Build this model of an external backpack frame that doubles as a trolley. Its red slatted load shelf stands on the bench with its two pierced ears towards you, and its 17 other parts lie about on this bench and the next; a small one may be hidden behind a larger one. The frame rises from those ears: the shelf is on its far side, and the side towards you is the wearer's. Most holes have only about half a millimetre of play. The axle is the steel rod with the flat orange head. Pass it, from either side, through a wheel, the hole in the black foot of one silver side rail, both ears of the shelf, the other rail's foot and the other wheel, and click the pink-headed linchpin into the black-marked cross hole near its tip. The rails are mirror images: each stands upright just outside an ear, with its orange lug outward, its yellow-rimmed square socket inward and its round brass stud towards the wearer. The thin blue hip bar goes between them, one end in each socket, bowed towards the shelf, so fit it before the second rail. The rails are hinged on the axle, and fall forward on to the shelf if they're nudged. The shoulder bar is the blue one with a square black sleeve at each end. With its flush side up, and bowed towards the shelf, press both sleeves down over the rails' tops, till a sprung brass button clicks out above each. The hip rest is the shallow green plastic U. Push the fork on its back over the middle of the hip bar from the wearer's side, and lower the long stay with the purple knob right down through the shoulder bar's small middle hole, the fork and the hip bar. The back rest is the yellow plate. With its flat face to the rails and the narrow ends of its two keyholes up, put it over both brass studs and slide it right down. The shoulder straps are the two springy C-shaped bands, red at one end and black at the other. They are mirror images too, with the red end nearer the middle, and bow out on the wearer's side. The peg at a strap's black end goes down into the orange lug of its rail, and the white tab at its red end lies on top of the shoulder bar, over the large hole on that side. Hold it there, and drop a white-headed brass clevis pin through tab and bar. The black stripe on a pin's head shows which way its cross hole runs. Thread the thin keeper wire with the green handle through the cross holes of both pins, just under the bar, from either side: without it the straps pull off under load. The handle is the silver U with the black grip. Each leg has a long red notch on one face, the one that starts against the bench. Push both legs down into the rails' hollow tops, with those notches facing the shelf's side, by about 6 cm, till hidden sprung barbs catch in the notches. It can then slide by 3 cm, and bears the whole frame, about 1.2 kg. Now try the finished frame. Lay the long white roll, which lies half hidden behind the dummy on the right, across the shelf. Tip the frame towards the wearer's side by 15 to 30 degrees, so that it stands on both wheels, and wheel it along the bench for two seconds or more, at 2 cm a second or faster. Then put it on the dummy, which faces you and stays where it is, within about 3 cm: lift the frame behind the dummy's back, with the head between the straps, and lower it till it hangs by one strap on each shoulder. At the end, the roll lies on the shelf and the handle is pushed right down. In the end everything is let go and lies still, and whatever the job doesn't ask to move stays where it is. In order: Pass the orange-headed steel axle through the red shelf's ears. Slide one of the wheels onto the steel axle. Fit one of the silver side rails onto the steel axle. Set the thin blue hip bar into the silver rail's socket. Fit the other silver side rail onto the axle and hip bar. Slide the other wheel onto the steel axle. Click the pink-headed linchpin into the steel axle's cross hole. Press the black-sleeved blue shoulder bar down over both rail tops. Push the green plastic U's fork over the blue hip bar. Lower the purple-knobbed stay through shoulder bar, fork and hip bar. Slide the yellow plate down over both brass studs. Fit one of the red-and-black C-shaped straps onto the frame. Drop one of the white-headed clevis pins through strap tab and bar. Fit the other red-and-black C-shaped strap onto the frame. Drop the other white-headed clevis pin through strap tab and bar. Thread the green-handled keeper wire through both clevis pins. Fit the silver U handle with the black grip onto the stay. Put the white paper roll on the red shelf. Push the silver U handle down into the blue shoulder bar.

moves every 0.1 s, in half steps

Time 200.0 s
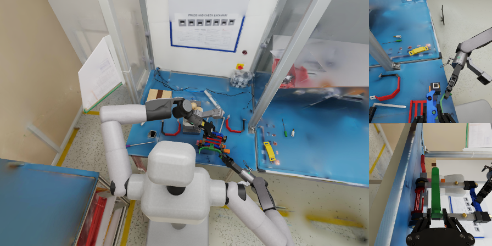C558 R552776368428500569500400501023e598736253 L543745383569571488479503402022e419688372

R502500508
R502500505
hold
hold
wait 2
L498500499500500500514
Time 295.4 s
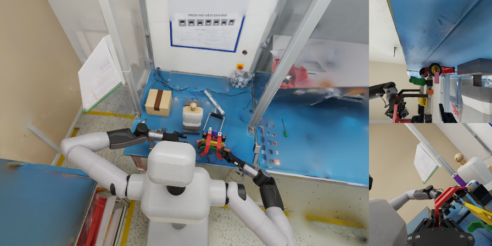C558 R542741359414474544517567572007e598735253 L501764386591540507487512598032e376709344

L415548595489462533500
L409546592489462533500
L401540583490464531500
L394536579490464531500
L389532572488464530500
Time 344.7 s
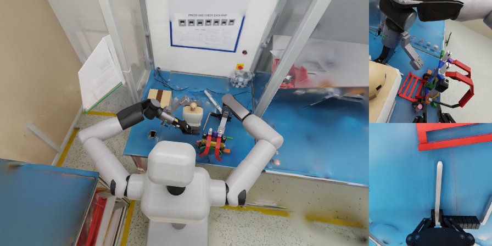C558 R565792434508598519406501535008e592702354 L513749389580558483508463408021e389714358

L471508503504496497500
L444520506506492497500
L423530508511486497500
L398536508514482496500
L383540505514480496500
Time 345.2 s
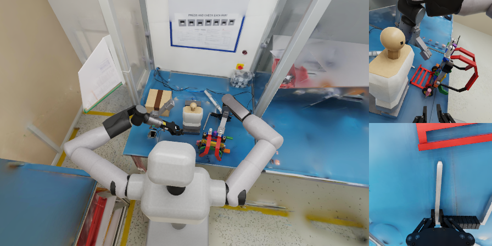C558 R565792434508598519406501535008e592702354 L495754392583555498516472405021e376715343

L376540506514478499500
L376540503515478501500
L376538503515480501500
L376538503514480503500
L374536502514480508500
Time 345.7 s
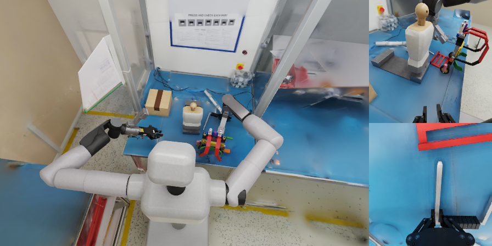C558 R565792434508598519406501535008e592702354 L464763394581555521532488406021e366711314

L374534502514480508500
L387528503511484508500
L399526502509486509500
L430516503506490506500
L449514502504492505500
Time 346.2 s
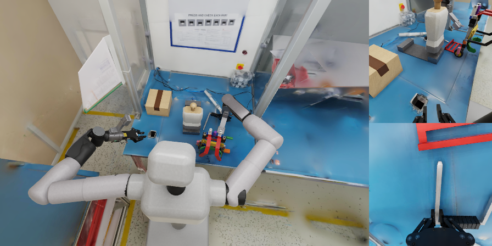C558 R565792434508598519406501535008e592702354 L440768394574557535543499410021e366707297

L477508501
L491504500
hold
hold
R501486498
R501472498
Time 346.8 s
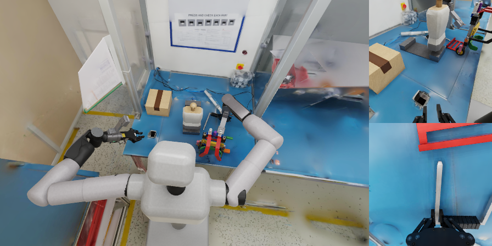C558 R565792434508598519406501535008e592702354 L438768394574557536544500410021e366706296

R500438500
R501412503
R504384505506498510494
R508370502509498516494e526438457
R507360499513498518494e528434449
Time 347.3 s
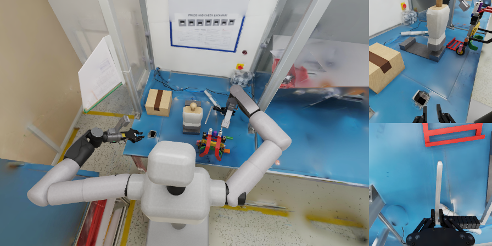C558 R566769433500598521406493534008e596692347 L438769394574557536544500410021e366706296

R500358496515496519494
R496362491514494517494
R493368487515492515494
R468376487517492514494e509448455
R450386487518494512494e500444459
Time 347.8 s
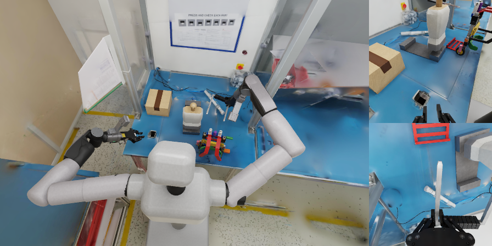C558 R563741430486594530407477528008e601683337 L438769394574557536544500410021e366706296

R436394479517488507494
R426398473518484505494
R417420473516484500494
R414440474515484494494e475448484
R398458470514480487494e460440490
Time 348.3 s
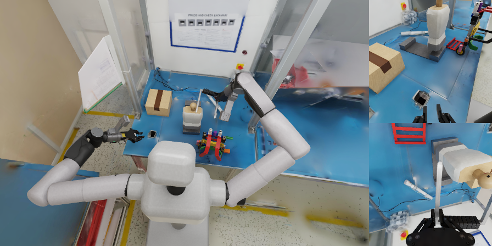C558 R542721423480589540404473513008e597671332 L438769394574557536544500410021e366706296

R389462465514480483494
R381472459515476481494
R380476453516474479494
R388488455515474481494
R401498460513476484494
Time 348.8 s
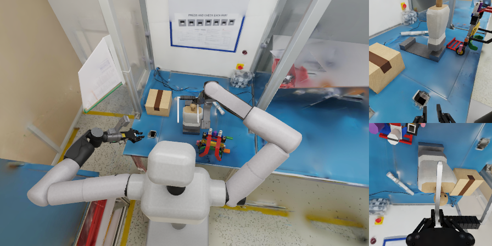C558 R514717414486587547401489491008e585661333 L438769394574557536544500410021e366706296

R409524462509476487494
R409544462507476488494
R418574458499476488494
R425592457494476490494
R436604454487478491494
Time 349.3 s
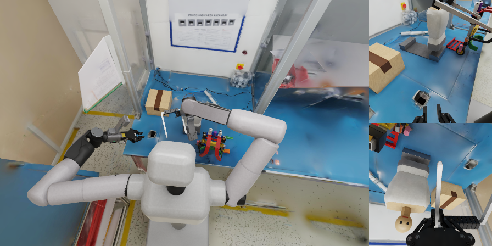C558 R495730406485587547404498473008e575659339 L438769394574557536544500410021e366706296

R444608452485478490494
R450608450484478491494
R452610447484480491494
R459596450488484493494
R465582451489486494494
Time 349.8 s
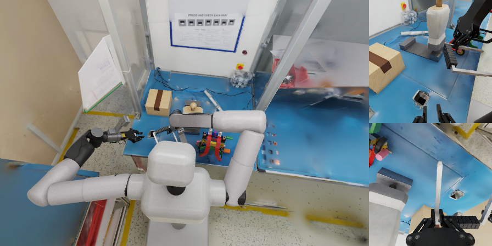C558 R481758394484593533410500456008e563665351 L438769394574557536544500410021e366706296

R476556464493492496493
R484538475495494497493
R492516489
R497504496
hold
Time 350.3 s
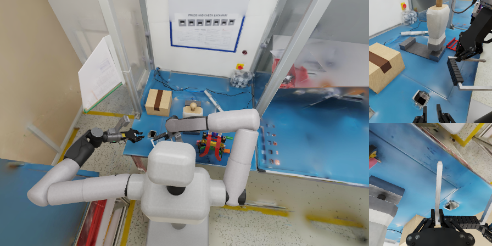C558 R479765389484594529412500453008e559667355 L438769394574557536544500410021e366706296

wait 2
L503504499490500497500
L508506498481500492500
L518508496466500486510
L523512492453498482510
L526510494449498477507
